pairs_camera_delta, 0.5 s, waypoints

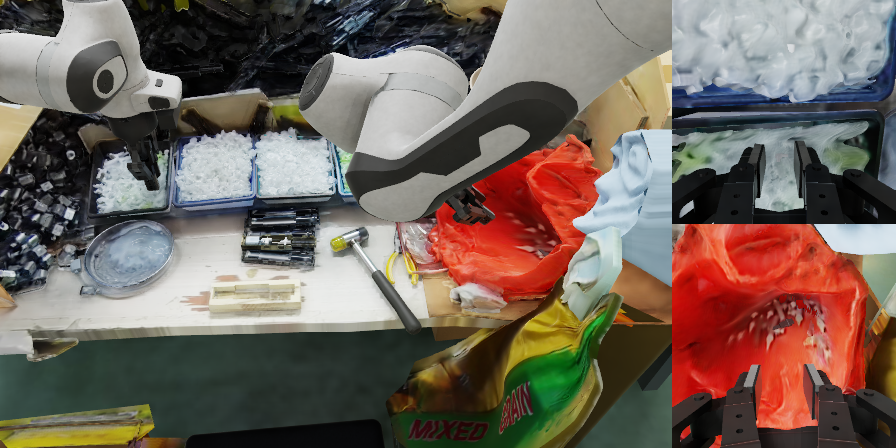R 205 -26 812, 70 39 60, 18 71 -68, 30. L -329 -85 1009, 3 70 72, 9 71 -70, 21. Camera 727, -2 -69 -72

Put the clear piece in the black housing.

L: position x=-1 y=+6 z=+6 rotation rx=+0.0 ry=-0.1 rz=+0.2 grip=-1
